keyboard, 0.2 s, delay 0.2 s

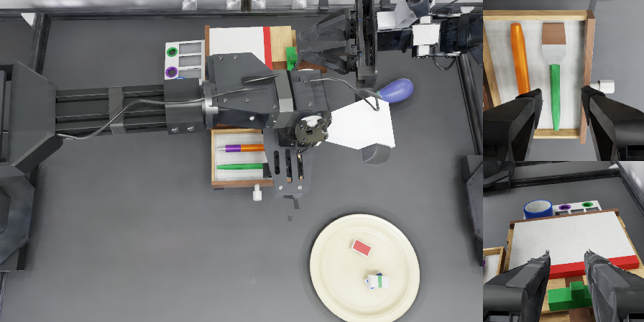R 91 507 347, -98 17 7, 9 8 99, 26. L 44 561 180, -8 100 1, 3 1 -100, 31. Camera 679, -1 95 30, 100 1 0

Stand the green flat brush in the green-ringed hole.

R> d3 r1 w4 i1 q1 j2 L> a1 f9 w1 j1 x1
